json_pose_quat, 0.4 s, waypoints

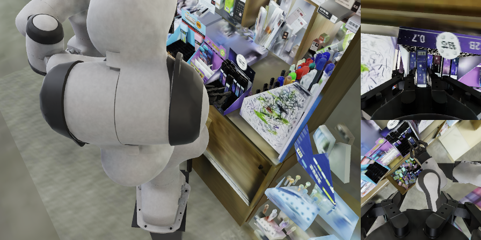R 184 -102 429, -1 -3 -100, -54 -84 3, 85. L 374 -167 83, 97 4 -25, -7 99 -12, 22. Camera -125 -739 925, 27 52 -81, 88 -47 0
{"right": {"position": [0.184, -0.102, 0.429], "rotation": [0.015, 0.959, -0.282, 0.000], "gripper": 0.085}, "left": {"position": [0.374, -0.167, 0.083], "rotation": [0.611, -0.067, 0.788, -0.025], "gripper": 0.022}}

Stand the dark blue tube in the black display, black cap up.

{"left": {"position": [0.364, -0.174, 0.074], "rotation": [0.678, -0.036, 0.734, -0.009], "gripper": 0.000}}
